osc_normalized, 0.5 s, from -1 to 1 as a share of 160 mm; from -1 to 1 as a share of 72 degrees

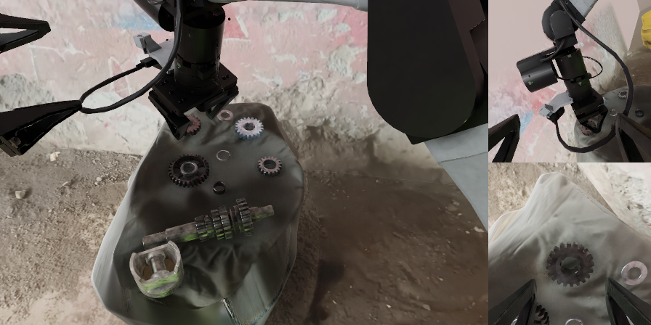R 398 45 31, 15 13 -98, 68 -73 0, 64. L 302 171 191, 49 -87 -1, -76 -42 -50, 91. Camera -22 -17 408, 66 -3 -75, -2 -100 2

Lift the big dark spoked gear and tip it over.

[-0.297, 0.026, 0.120, -0.094, 0.060, 0.251, -0.53, 0.000, 0.000, 0.000, 0.000, 0.000, 0.000, -0.87]
